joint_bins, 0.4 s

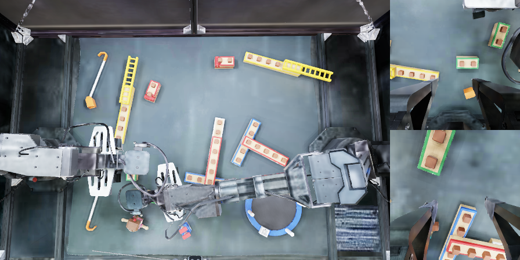R joints 9 35 -24 -2 70 1, -83 72 73, 1 14 -99, 99 16 3, 58. L joints 0 -19 25 0 75 -1, -2 188 200, 1 -14 -99, -100 1 -1, 43. Camera 0 -7 853, 11 1 -99, 0 -100 -1

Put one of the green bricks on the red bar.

139 144 105 116 130 189 242 128 128 128 128 128 129 182
